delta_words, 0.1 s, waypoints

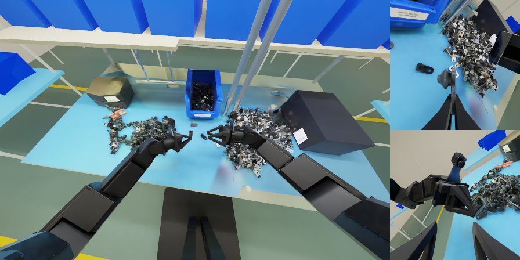R 66 424 217, -100 -2 -1, -1 59 81, 42. L -26 473 224, 82 41 40, 58 -63 -52, 3. Base. Camera 625, 0 87 50, 100 0 0

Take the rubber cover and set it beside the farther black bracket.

R down 4 near 1 open 1 L right 22 up 30 near 27 tipaway 12 cw 19 tipright 18 close 3 B500500500
